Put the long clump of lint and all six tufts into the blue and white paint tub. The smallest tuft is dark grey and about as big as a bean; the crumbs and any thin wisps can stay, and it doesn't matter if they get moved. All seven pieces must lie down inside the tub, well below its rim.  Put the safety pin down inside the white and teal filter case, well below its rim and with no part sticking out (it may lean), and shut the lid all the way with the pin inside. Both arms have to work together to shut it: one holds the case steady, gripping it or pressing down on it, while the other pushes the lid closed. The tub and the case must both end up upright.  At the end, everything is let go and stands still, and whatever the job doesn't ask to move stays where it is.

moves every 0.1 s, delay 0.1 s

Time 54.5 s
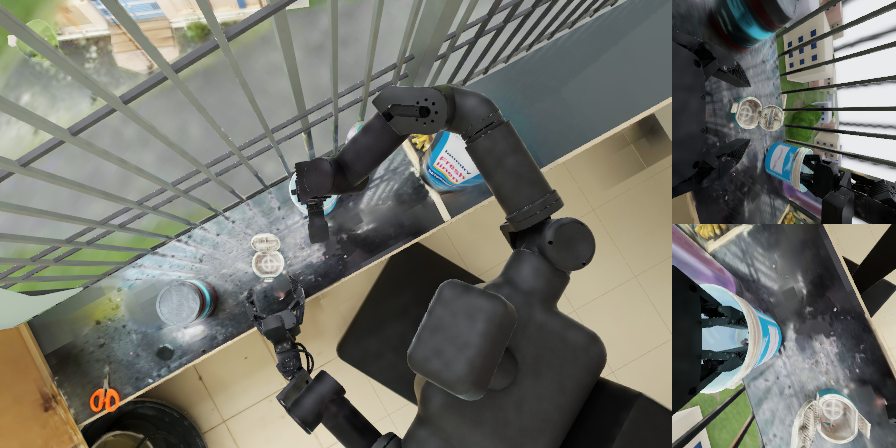C585 R487842301499599510401500486034e547720320 L459834247473550582595500531095e539787137

hold
hold
hold
hold
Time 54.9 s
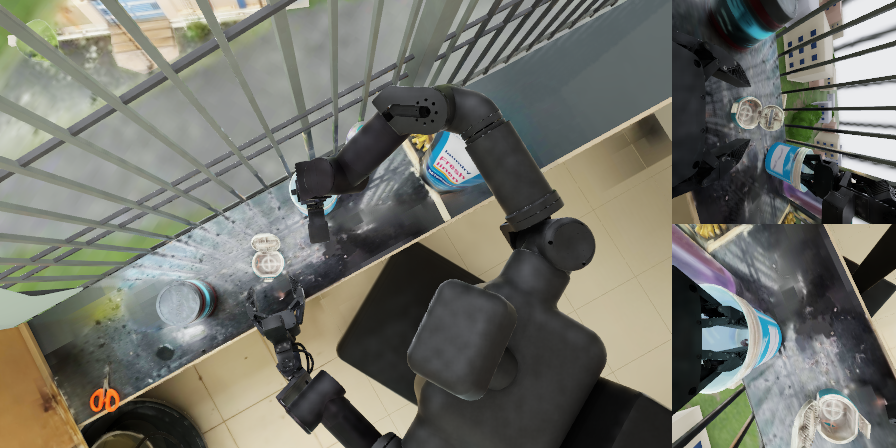C585 R487842301499599510401500486034e547720320 L459834247473550582595500531095e539787137

hold
R500485500499503500500 L498509506
R500469500499506500500 L496518511
R498447501499509501500 L495524515
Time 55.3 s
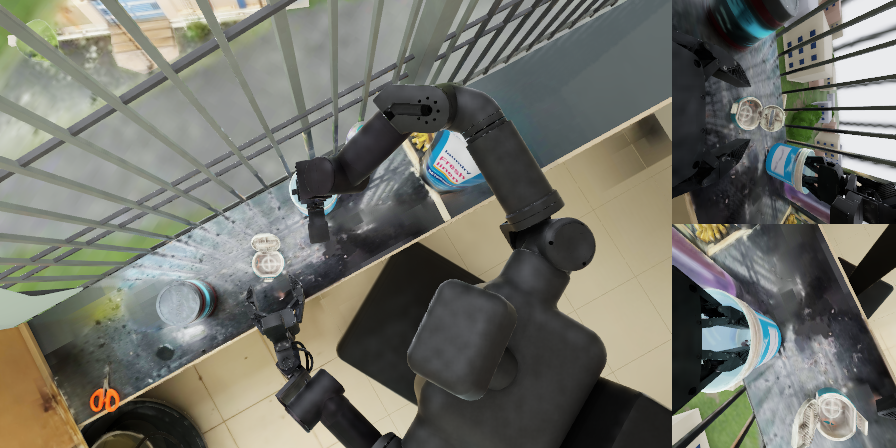C585 R488838301500600510401501488034e548718321 L458837248473550582595500531095e538788138

R497434500498511502500 L494525517e480504511
R512438496498513502488 L494523518e478503509
R529448492498514502488 L494520515499502500500
R550472485498513501490 L495513513
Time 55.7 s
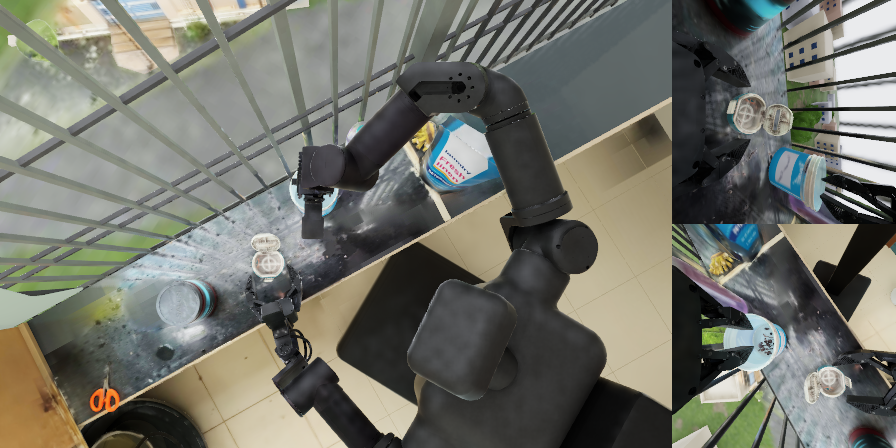C585 R492816300501600507400500506029e556707326 L456847254473550582595500531095e532789142

R560489482498512502500 L495507510
R562514480497512500500 L499502507501500500471
R555530482497512500500 L500500504501500500471e493499496
R543550486496512499500 L501500502500500500477e492498494
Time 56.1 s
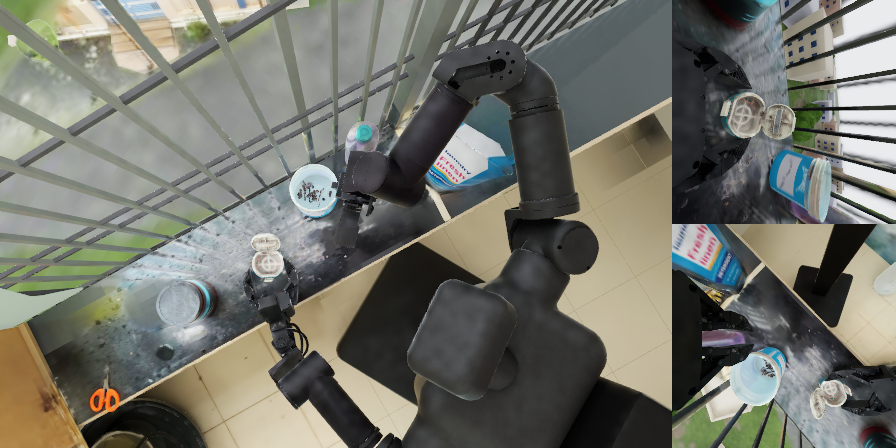C585 R514815294499600505403498525022e569709331 L454849257474550583595500530083e529790145

R531562489496512499500 L500501499499501501491
R524563493497512498500 L499501504500500500491
R520558493497510498500 L499501510500500500491
R512539496498507498500 L500500511
